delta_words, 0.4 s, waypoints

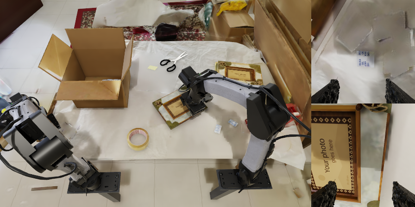R 149 774 472, -7 99 10, 51 13 -85, 61. L -467 770 352, -9 99 9, 79 1 62, 48. Camera 844, -1 84 55, 100 1 0

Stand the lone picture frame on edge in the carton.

R right 0 close 1 L left 9 down 11 away 15 tipaway 2 cw 3 tipleft 2 open 1
